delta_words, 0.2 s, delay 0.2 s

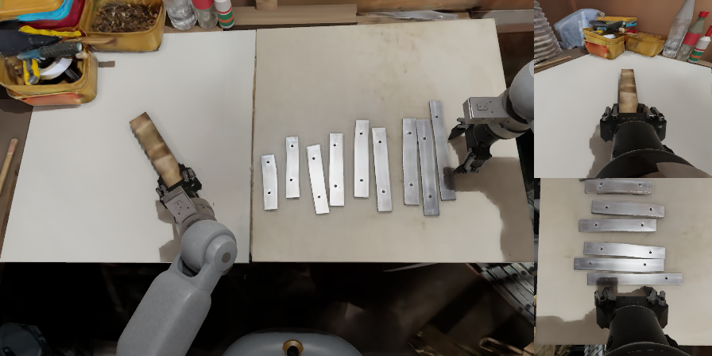R 372 843 297, -10 100 0, 1 0 100, 77. L -280 852 276, -46 57 68, 83 0 56, 46. Camera 862, -6 96 28, 100 6 0

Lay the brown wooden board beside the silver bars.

R left 50 down 2 near 1 tipaway 0 close 1 L right 2 down 2 near 1 tipaway 0 close 46
